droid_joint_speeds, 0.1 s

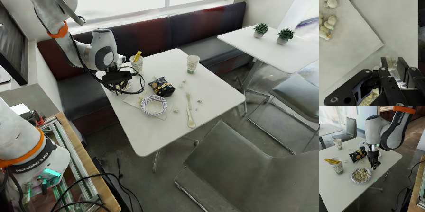R joints 10 17 11 -146 -12 163 -38, 412 180 64, 0 0 -100, -94 34 0, 22. Camera 176 -430 646, 44 49 -75, 75 -67 1

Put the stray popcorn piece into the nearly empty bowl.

[-0.06, 0.00, 0.00, 0.02, 0.02, -0.01, -0.08, 0.76]
